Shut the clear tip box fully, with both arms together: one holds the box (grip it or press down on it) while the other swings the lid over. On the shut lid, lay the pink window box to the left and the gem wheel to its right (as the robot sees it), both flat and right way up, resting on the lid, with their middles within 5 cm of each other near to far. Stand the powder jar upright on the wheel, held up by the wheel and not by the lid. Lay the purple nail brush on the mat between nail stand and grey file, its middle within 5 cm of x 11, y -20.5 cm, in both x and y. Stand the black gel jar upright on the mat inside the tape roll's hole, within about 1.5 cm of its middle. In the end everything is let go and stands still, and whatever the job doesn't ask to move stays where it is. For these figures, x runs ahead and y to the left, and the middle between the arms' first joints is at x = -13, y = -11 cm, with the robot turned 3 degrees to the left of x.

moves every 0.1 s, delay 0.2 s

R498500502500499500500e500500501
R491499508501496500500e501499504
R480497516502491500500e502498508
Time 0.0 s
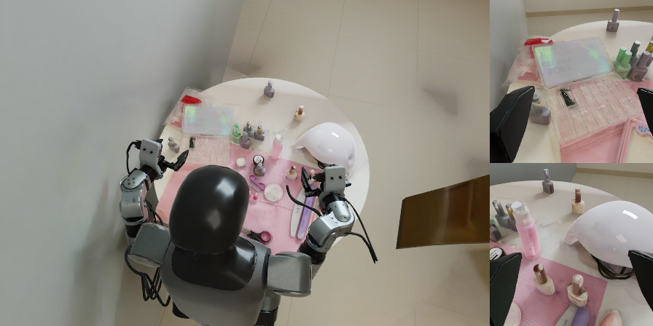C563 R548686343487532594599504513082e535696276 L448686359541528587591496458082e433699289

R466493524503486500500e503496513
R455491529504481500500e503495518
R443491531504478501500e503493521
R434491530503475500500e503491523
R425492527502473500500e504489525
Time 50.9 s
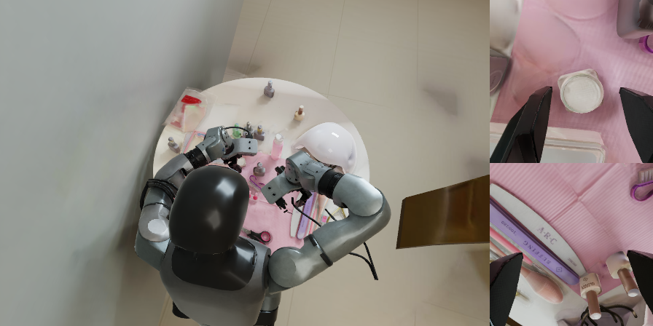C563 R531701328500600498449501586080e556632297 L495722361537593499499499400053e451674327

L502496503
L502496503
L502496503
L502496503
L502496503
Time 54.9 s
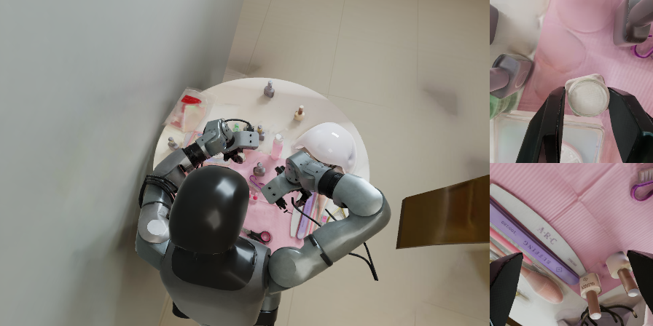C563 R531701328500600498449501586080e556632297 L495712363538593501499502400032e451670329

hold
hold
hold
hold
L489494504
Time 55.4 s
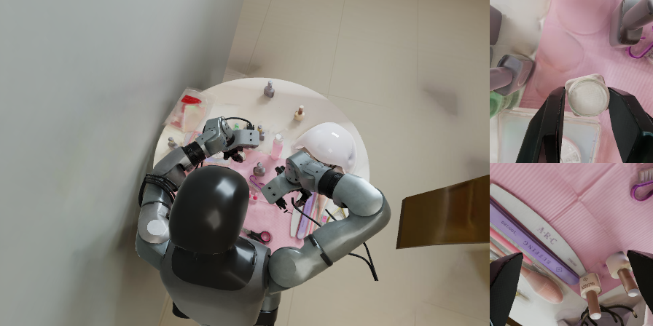C563 R531701328500600498449501586080e556632297 L495711362538593501499501400032e450669329

L478489509
L470484514
L470483514
L471484514500500500490
L474496512
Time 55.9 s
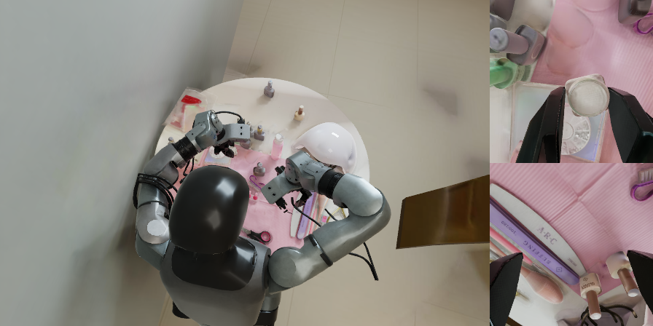C563 R531701328500600498449501586080e556632297 L487707366537593501500501400032e446667329

L478505510
L482509508e494496499
L489513504e496499499
L496515501
L500515499
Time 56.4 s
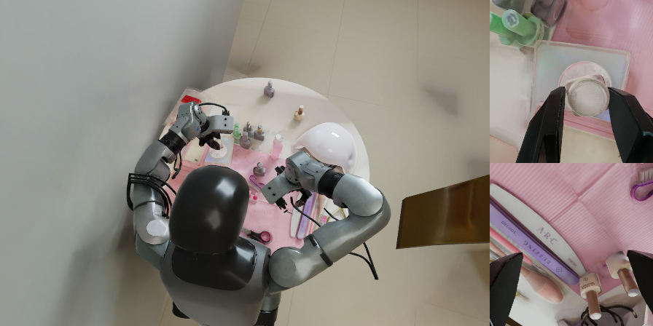C563 R531701328500600498449501586080e556632297 L477706371537593501500501400032e442664329

L499515498
L499513499
L500509499
L499509499
L498511498
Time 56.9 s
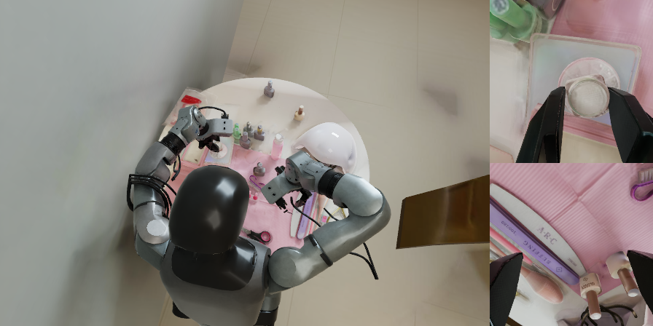C563 R531701328500600498449501586080e556632297 L477711371538593501500501400032e442665329

L499510498
L499508499
L499506499
L499506499
L499505498
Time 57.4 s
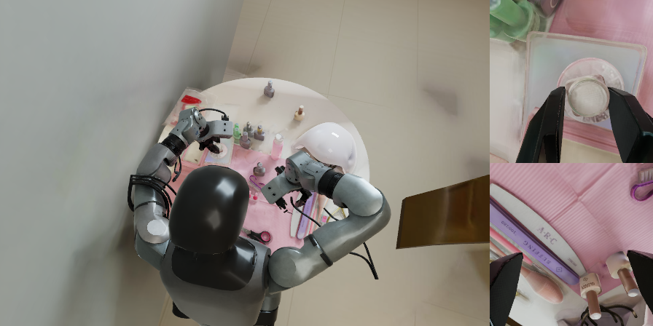C563 R531701328500600498449501586080e556632297 L477713371538593501500501400032e442666329

L498504498499499501516
L498504498499499501516
L498504498499499501513
L498504499
L498504498
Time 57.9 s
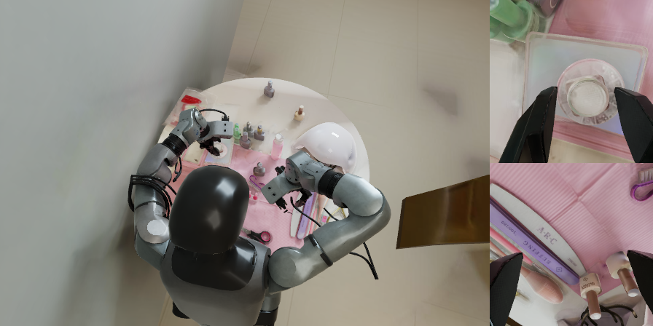C563 R531701328500600498449501586080e556632297 L477713371538593501500501400045e442666329

L498504498
L498503498
L498504499
L498504499
L498504499
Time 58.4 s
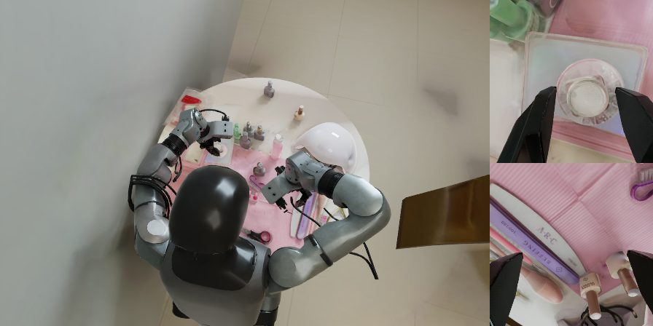C563 R531701328500600498449501586080e556632297 L477713371538593501500501400046e442667329

L498503498
L498503499
L499503498
L498504499
L499503498
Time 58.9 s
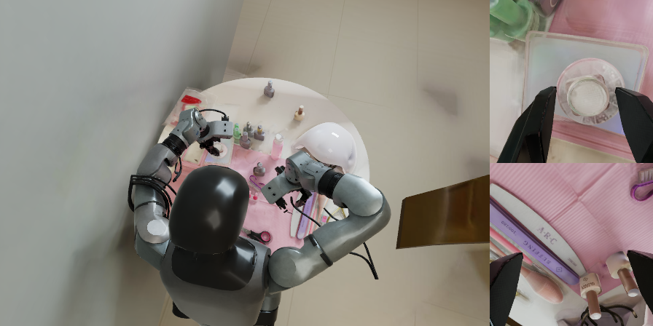C563 R531701328500600498449501586080e556632297 L477713371538593501500501400046e442666329

L498503498
L499503498
L498504499
L498504499
L498504499
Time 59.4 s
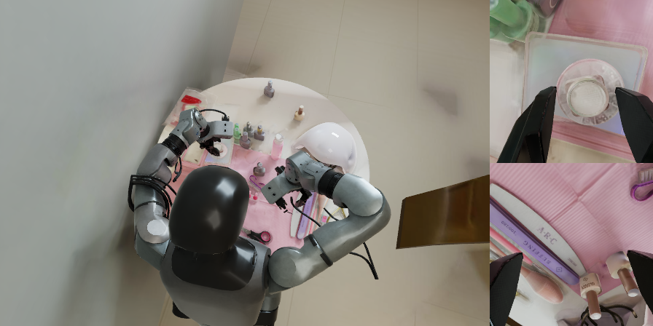C563 R531701328500600498449501586080e556632297 L477713371538593501500501400046e442666329

L499503498
L499503498
L499503498
L498504499
L498504499
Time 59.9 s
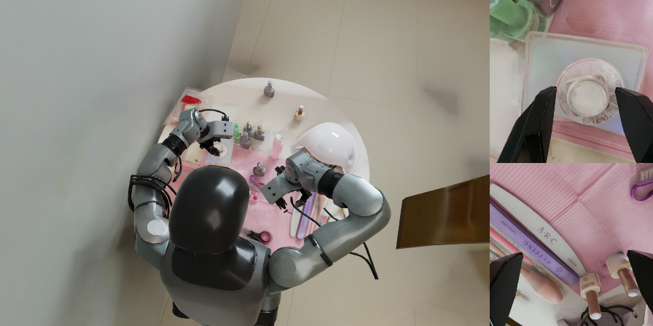C563 R531701328500600498449501586080e556632297 L477713371538593501500501400046e442666329

L498503499
L499503498
L499503498
L499503498
L498503499
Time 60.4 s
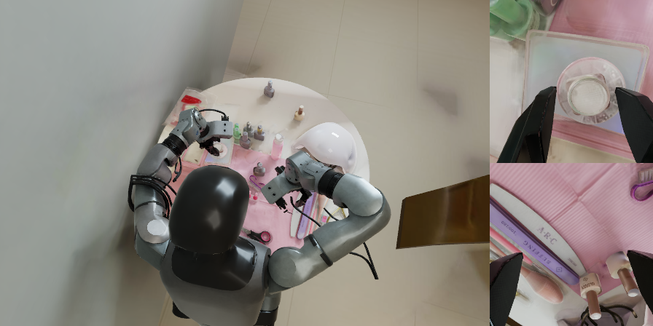C563 R531701328500600498449501586080e556632297 L477714371538593501500501400046e442667329

L498503499
L498503499
L499503498
L499503499
R494504505502496497500 L499497498
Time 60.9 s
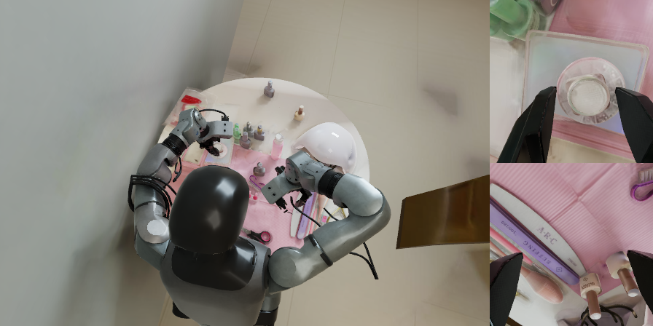C563 R531701328500600498449501586080e555632297 L477714371538593501501501400046e442666329

R488507510503493495500 L498490499
R481511517507489493500 L496484499500500499500
R478513522509488492500 L494481500500499498500
R475513525511487491500 L490478500499497496500
R477512525511488491500 L489475501500495494500
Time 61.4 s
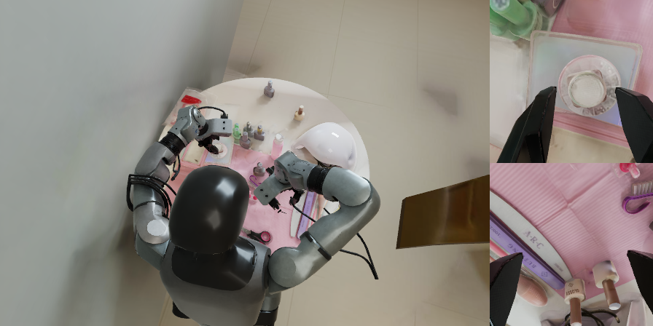C563 R525704331506600502440502580080e551633303 L475710371538593501501501400046e441665329

R486506520509492494500 L491482500500496495500
R489505518507494495500 L494487499500497495500
R490505516506494495500 L494491499499498496500
R488506514506493494500 L493492500499497496500
R492504513506495495500 L494495499499498497500e493492498
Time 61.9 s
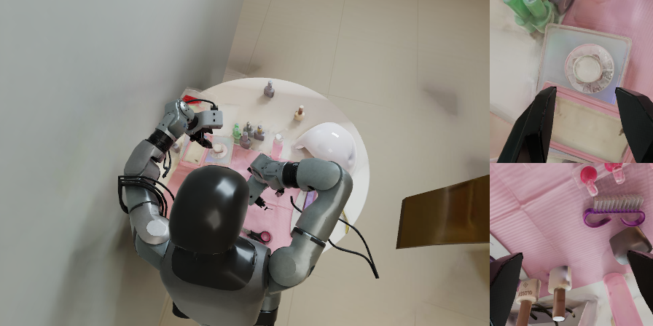C563 R516709339515598514427501569080e540636312 L471701372544590504506502400046e436662328

R496502510504497497500 L496497499e494492498
R497502509504498498500 L496498499499499498500
R497502508503497498500 L496498499
R496502508503497497500 L494496500500498498500
R496502509504497497500 L494496500500498498500
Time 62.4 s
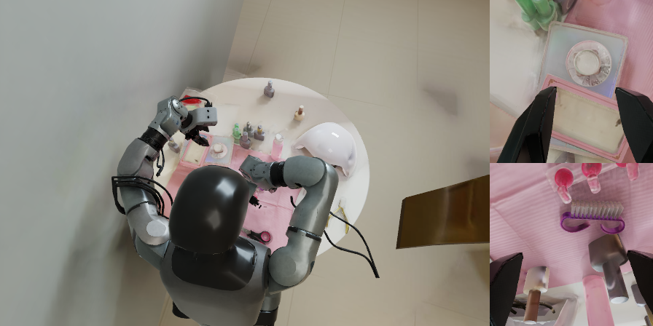C563 R512711342519596521423502563080e534639315 L469699372547588505508501400046e433659327

R496502508503497497500 L495495500500498497500
R498501507503498498500 L495498500499498498500
R500500505502499498500 L497500499
R501499503 L498501499
R502499503 L498502499
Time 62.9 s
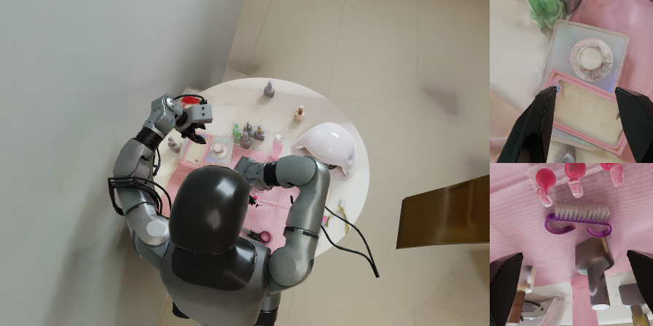C563 R510713345521595524420502560080e531640316 L467696372549587506511501401046e431658326

R502499503 L498502499
R502499503 L498502500
R502499503 L498502499
R501499502 L498502499
R501499502 L499502499
R501499502 L499502499
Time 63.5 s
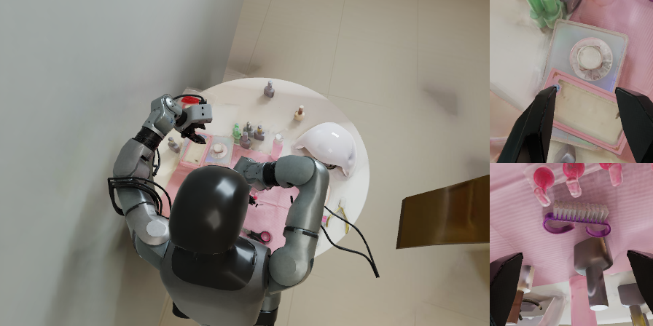C563 R509713345521595525420502560080e531640316 L467696372549587506511501401046e431658326

R502499502 L499502500
R502499502 L499502500
R502499502 L498502499
R502499502 L499502499
R502499502 L499502499
R501499502 L499502499
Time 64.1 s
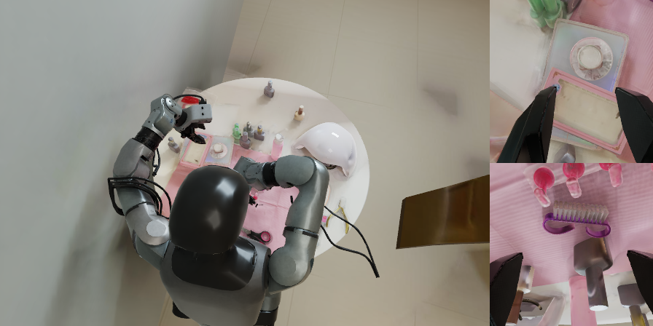C563 R509713345521595525420502560080e530640316 L467696372549587506511501401046e431658326

L499502499
L499502499
L499502499
L499502499
L499502500
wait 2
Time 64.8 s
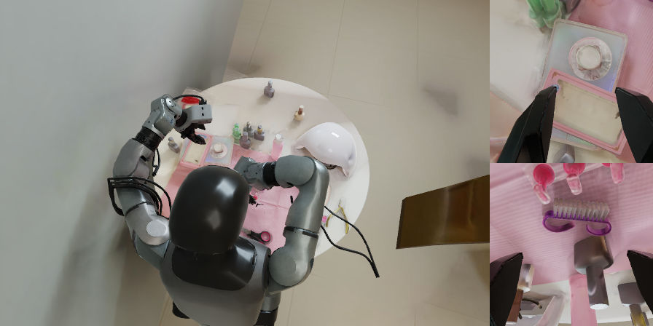C563 R510713345521594525420502560080e531640316 L467696372549587506511501401046e431658326

hold
hold
R499508500500502500500
R498517500500504500500
R499522501501504500500
R500521501
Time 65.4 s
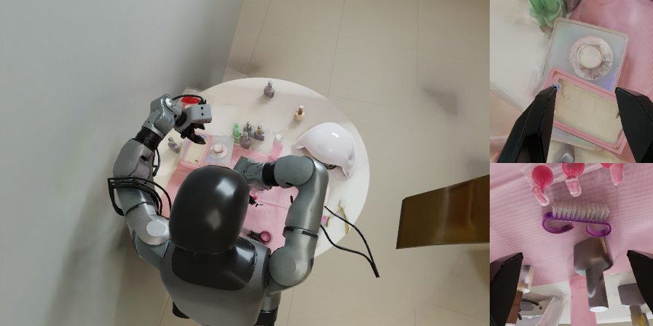C563 R509714345522594525420503560080e530641316 L467697372549587506511500401046e431659326

R501516501
R501513501
R501508501
R500504500
R500502499499500500460
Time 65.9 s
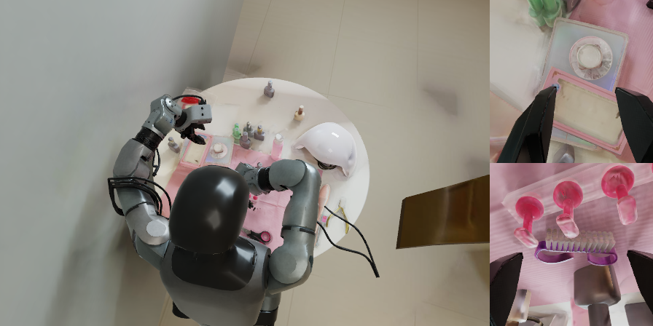C563 R509722345523594525422502562080e528647318 L467697372549587506511500401046e431659326

R500502499499500500460
R500502499499500500460
R500502498499500500460
R500502498499500501460
R500502497499500501460
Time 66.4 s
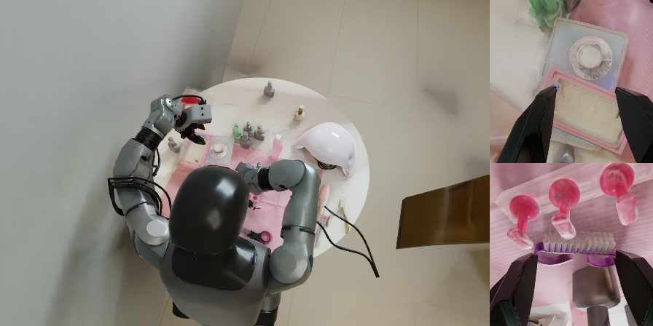C563 R509722346523594525422502562057e528647318 L467697372549587506511500401046e431659326

R500494497
R500486497
R498473497
R497466496
R497477495
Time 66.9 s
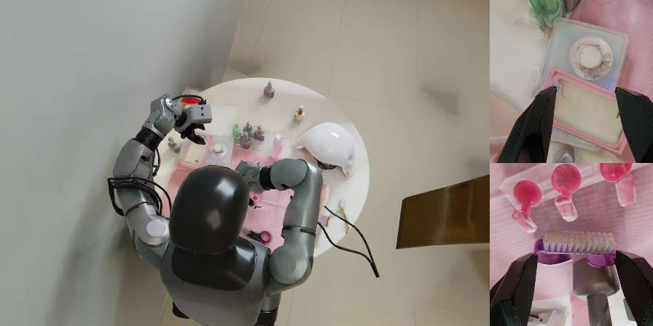C563 R510719347522594527422501562057e529645317 L467697372549587506511500401046e431659326

R497492494
R497500495
R498499497
R498500498
R498500498
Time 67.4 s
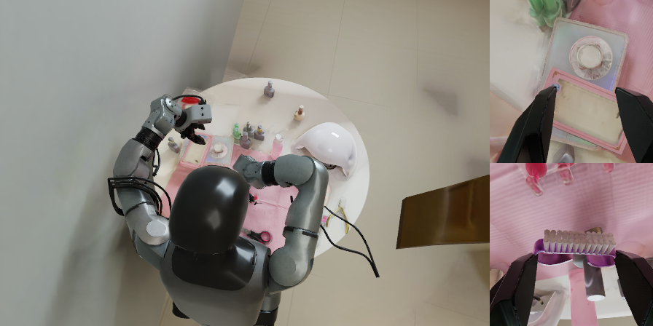C563 R510711346522594526421501562057e530639316 L467697372549587506511500401046e431659326

R499499498
R499499498
R499500498
R498500498
R498500499
R498500499
R498499499
R499500498
R499500498
R498500498
R498500498
R499500498
R499500498
R498500498
R498500498
R499500498
R498500498
R498500498
R499499498
R506501490500503500490
R513503482500505500490
R521505474499508500490
R525507469499509500490
R521507472498507500490
R519509473498506500490
R518509476499506500490
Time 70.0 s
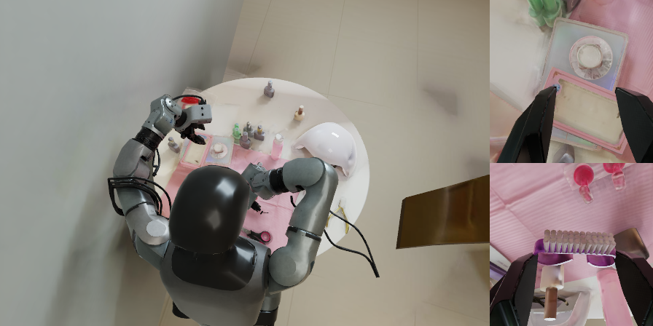C563 R517712339524594525427501569057e535639315 L467697372549587506511500401046e431659326

R517510476498506500490
R513507482499504500490
R508510488
R504513492
R503514493
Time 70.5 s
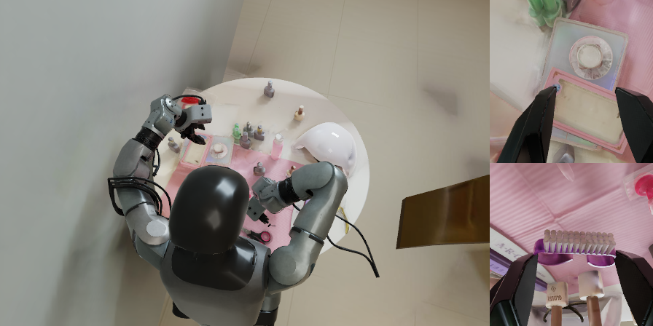C563 R523715331526594523433500574057e539640313 L467697372549587506511500401046e431659326

R502512495
R502509497499501499490
R501509498
R501509498
R501508497
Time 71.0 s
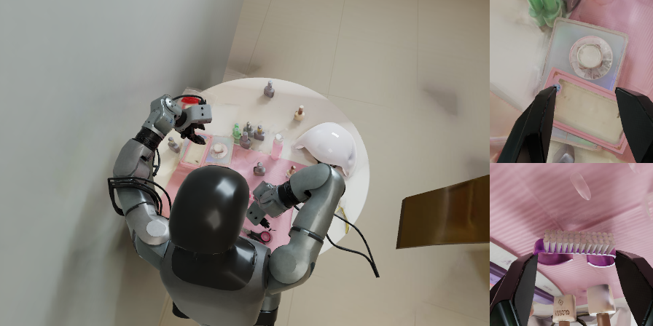C563 R524720329526594522434501575057e539644314 L467697372549587506511500401046e431659326

R501506497
R501505497
R500504497
R500503497
R500503496499500500520
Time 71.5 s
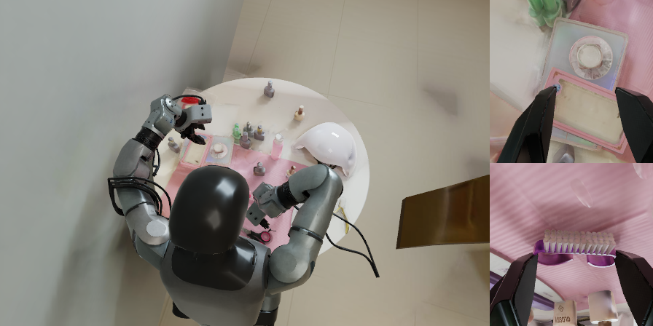C563 R524722329527594522434502575057e539646314 L467697372549587506511500401046e431659326

R501502496499500500520
R500502496499500500516
R500502496
R500502496
R500502496
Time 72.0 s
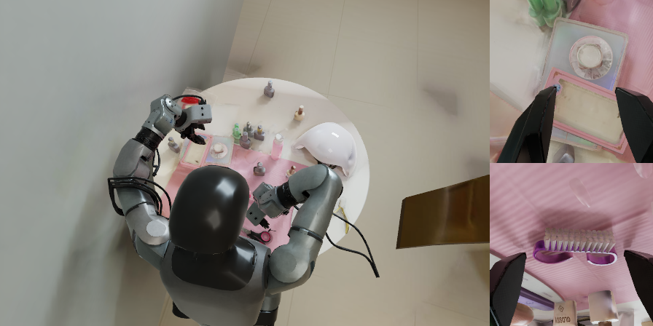C563 R525722330527594522434501575075e539646314 L467697372549587506511500401046e431659326

R500502496
R500503496
R500502496
R500502496
R500502496
R500502496
R500502496
R500502496
R500502496
R500502496
R500502496
R500502496
R500502496
R500502497
R500501498
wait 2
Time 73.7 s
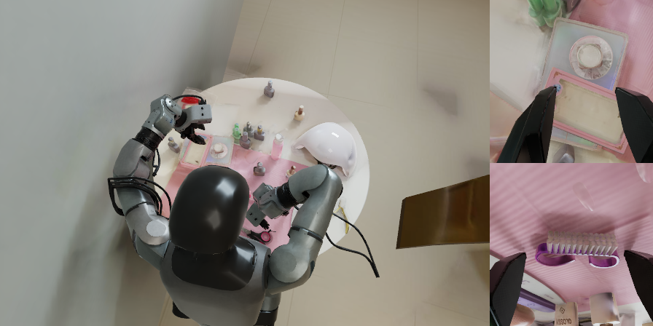C563 R524722329527594521434502575075e539645314 L467697372549587506511500401046e431659326

R501490499
R501479499
R509468497496503505500
R516463494492507509500
R521465492489509513500
R519470489487508514500
R518477492489507513500
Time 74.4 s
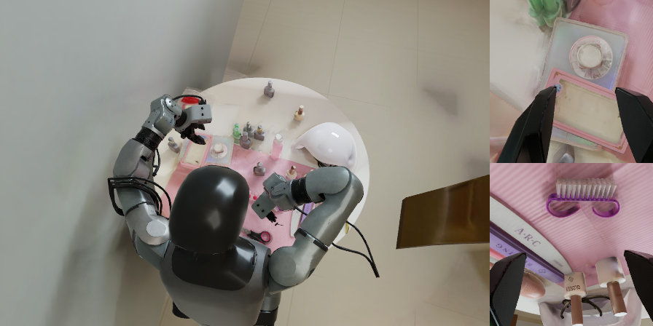C563 R530710330522596518439499580075e547636307 L467697372549587506511500401047e431659326

R515481494491506511500
R508489496494503506500
R502494499497501503500
R499498500
R499498502
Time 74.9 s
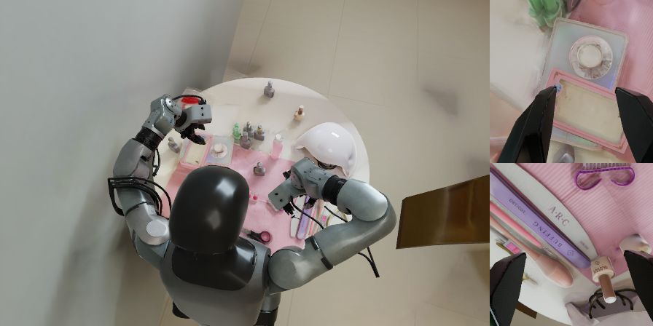C563 R537701327508600504448501585075e557630294 L467697372549587506511500401047e431659326

R499498502
R499498502
R499499501
R499499502
R499498502
R499498501
R499498501
R499498502
R499499501
R499499501
R499499501
R499498501
R499498501
R499499501
R499499501
R499499501
R499499501
R499499501
R499499502
R500499502
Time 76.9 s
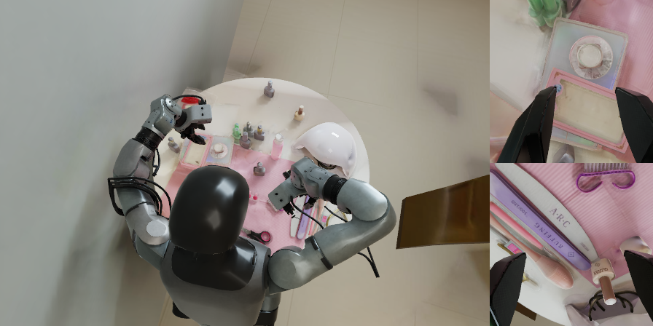C563 R537701327508600503448502585075e557630294 L467697372549587506511500401047e431659326

R500499502
hold
hold
L502500501501496498536
L504500503502492497536
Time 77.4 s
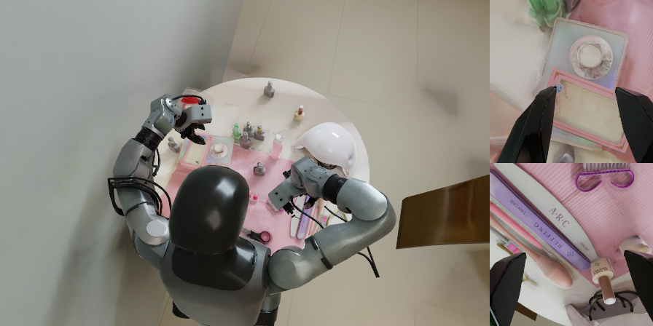C563 R537701327508600503448502586075e556630294 L467697372549587506511500401047e431659326

L508500504504486495521
L510500506505482494500
L510499506506481493500
L510497507506481492500
L509497507506481492500
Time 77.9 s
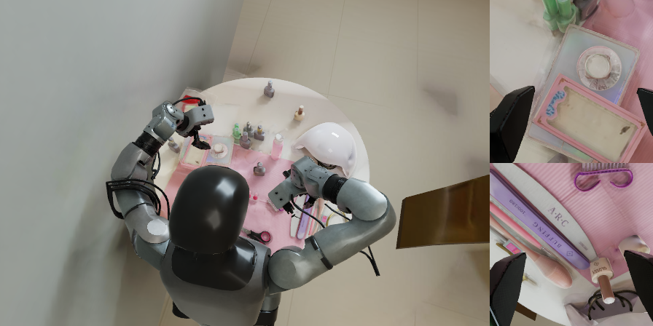C563 R537701327508600503448501585075e556630294 L469698374552584519528504404082e429661325

L508497506506481492500
L506498504507481493500
L503498502507481493500
L500498500507481493500
L497497499507480493500
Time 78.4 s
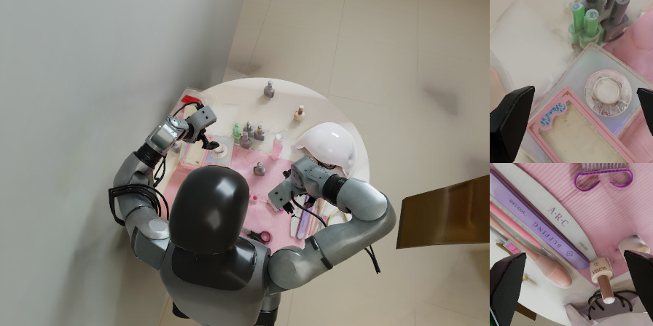C563 R537701327508600503448501585075e556630294 L472700376551576541555508417082e428669322

L493497497507480493500
L489498496508481493500
L485499493508481494500
L483499491508481494500
L482499490508481494500
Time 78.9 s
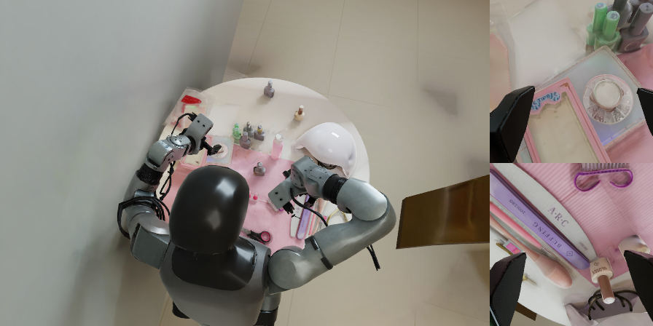C563 R537701327508600503448501585075e556630294 L471702374543566561578507438082e430682315

L481500490508482494500
L487499493506488496500e496511480
L490498494505490497500e494507483
L494500493504492497500
L496502491503492496500
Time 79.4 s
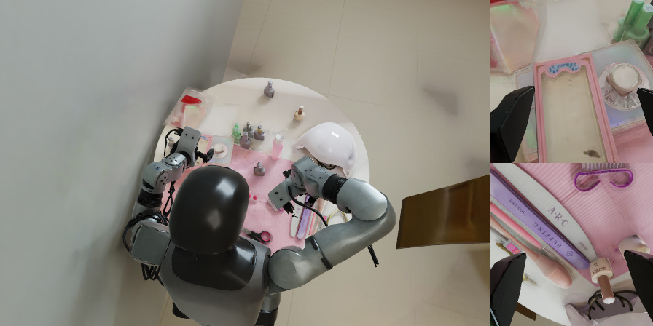C563 R537701327508600503448501585075e556630294 L463704370530557577592505461082e432693304

L495501494504493497500
L497500496503495498500
L497501496503495499500
L496501495502495499500
L495503493502494499500
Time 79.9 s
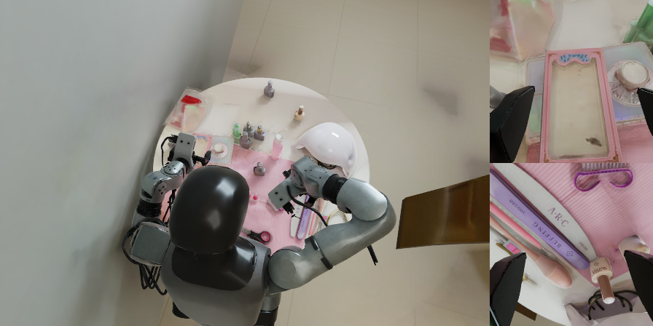C563 R537701327508600503448501585075e556630294 L461704367523552582596502472082e432696298

L496501495502496499500
L499501496
L500500498
L501501498
L502501498
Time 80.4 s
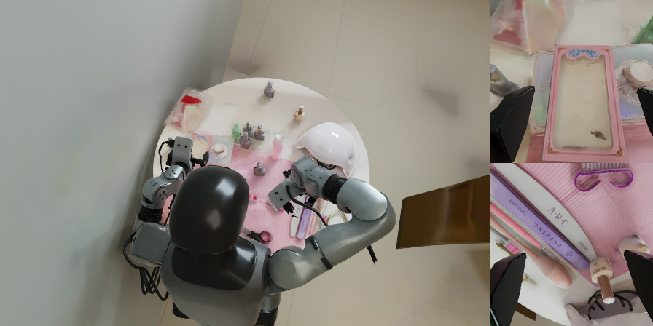C563 R537701327508600503448501585075e556630294 L459705366519550585598500478082e433698294

L502501497
L502501497
L502501497
L502502497
L502502497
L503502497
L503502497
L503502497
L503502497
L503502497
L503502498
L501501498
L500501499
hold
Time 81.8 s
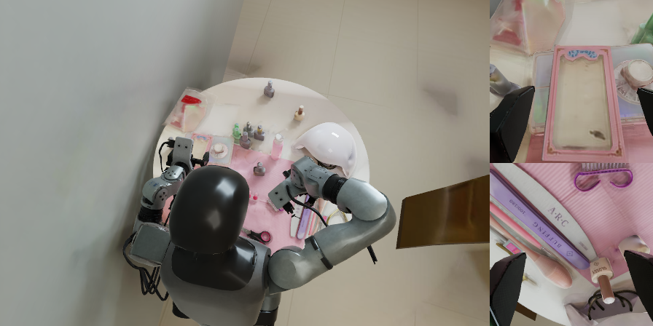C563 R537701327508600503448501585075e556630294 L459705366519550585598500478082e433698294

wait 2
L500509501
L500518502
L500522503
L501520504
L500515503
L500512502
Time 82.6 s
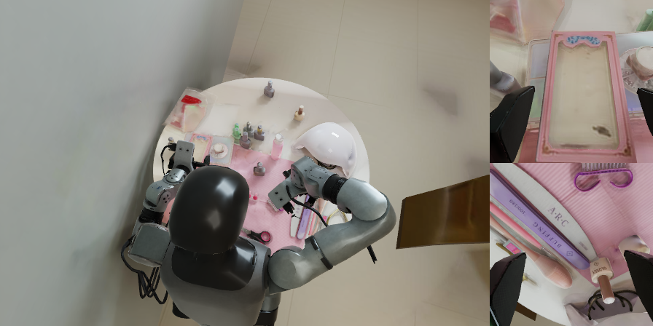C563 R537701327508600503448501585075e556630294 L459711366519551584598500478082e432698291

L500507501501500500460
L500503500501500500460
L500501500500500500460
L500502499499500500460
L500502499499500501460
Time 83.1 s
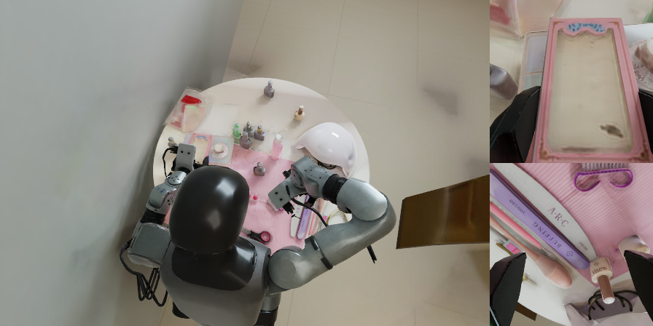C563 R537701327508600503448501585075e556630294 L459714367519549585598500478069e432698289

L500502499
L499501499
L497499500
L495496503499498500490
L494492507500496500490
L494493511500495500490
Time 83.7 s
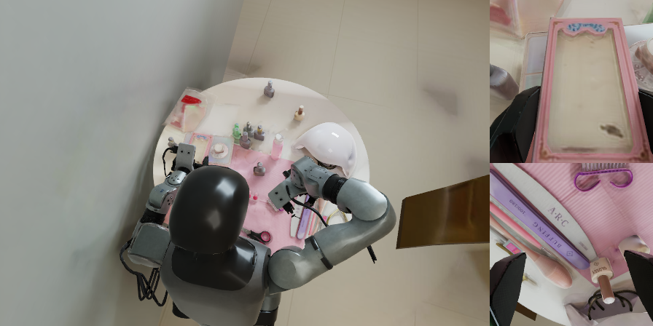C563 R537701327508600503448501585075e556630294 L459714367518550585598501478069e432698290

L496496512500495500490
L496500510500496500490
L497500507
L498501506501498500490
L500501507501498499490
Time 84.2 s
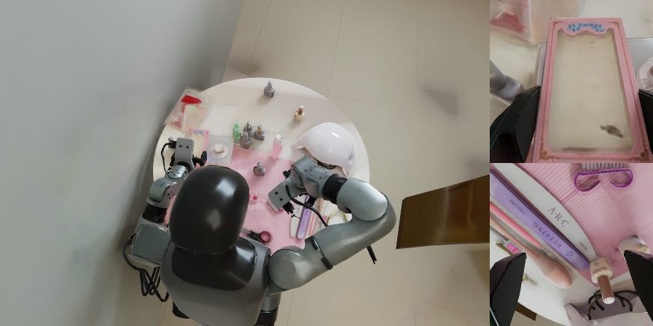C563 R537701327508600503448501585075e556630294 L457713370513551585599501484069e433698293

L501502506
L501502504
L501502503
L501502501
L501503500
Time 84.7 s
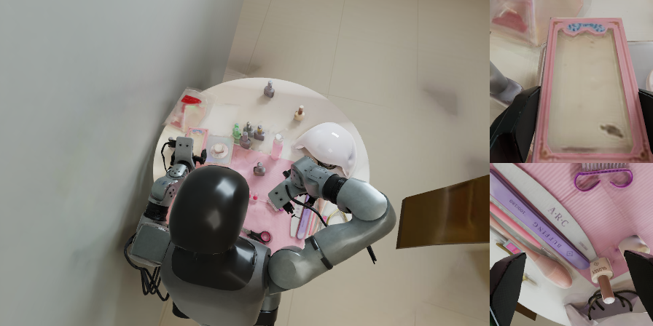C563 R537701327508600503448501585075e556630294 L457714372512550586599500487069e434698294

L501503500
L500503499
L500503499499500501514
L500503499499500501512
L500503499499500501510
